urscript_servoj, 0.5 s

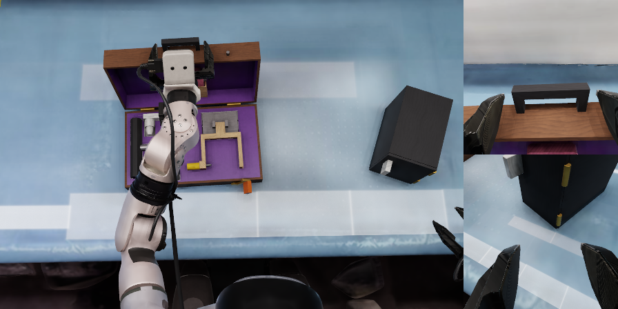R joints 17 -72 -1 43 66 -21 70, 203 -382 96, 78 42 -46, 47 -88 0, 50. L joints -63 25 -17 17 -46 38 35, 495 124 222, 97 6 -24, 6 -100 -1, 83. Camera 98 33 940, 27 0 -96, 0 -100 0
servoj([0.2981, -1.2541, -0.0130, 0.7447, 1.1599, -0.3620, 1.2131]) # right
rq_move(104) # right
servoj([-1.0959, 0.4298, -0.2953, 0.2983, -0.7943, 0.6608, 0.6194]) # left
rq_move(3) # left

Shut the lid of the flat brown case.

rq_move(103) # right
servoj([-1.1517, 0.4072, -0.3155, 0.4616, -0.7482, 0.5777, 0.5405]) # left
rq_move(15) # left
